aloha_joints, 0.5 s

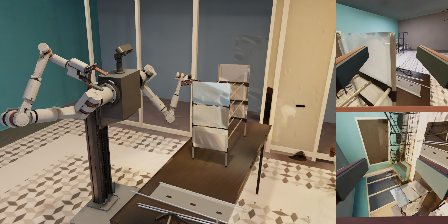R joints 138 17 -38 -117 124 105 137, 183 -475 756, 92 9 -38, -38 7 -92, 78. L joints 47 89 -118 -124 -84 101 21, 415 280 582, 41 -91 9, -91 -42 -6, 78. Camera 944 -1679 1114, -32 88 -34, 94 34 0
[0.829, 1.549, -2.053, -2.164, -1.459, 1.768, 0.370, 1.00, 2.407, 0.301, -0.662, -2.039, 2.168, 1.829, 2.399, 1.00]

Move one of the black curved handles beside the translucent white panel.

[0.888, 1.631, -2.067, -2.161, -1.431, 1.738, 0.459, 1.00, 2.407, 0.301, -0.662, -2.039, 2.168, 1.829, 2.399, 1.00]
